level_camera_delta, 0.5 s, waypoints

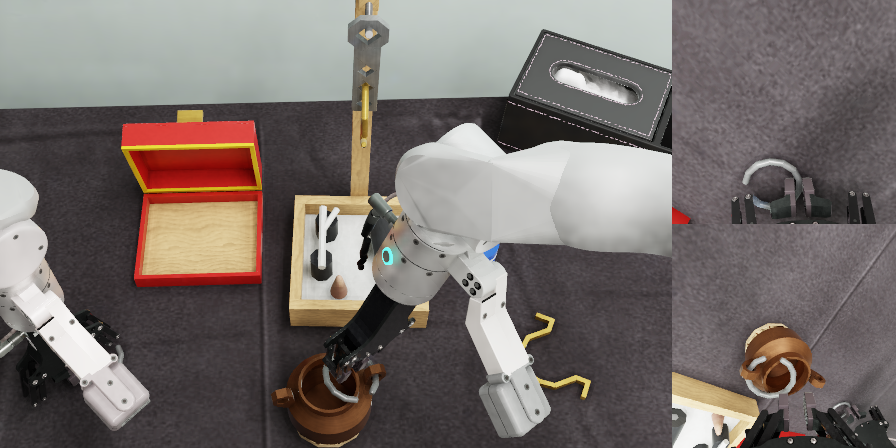R 12 713 322, -32 94 -10, -71 -31 -63, 15. L -274 828 366, 3 100 -2, -69 0 -72, 8. Camera 838, 0 83 56, 100 0 0

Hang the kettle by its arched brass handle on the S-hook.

R526511511498520495499 L509475498500490495492
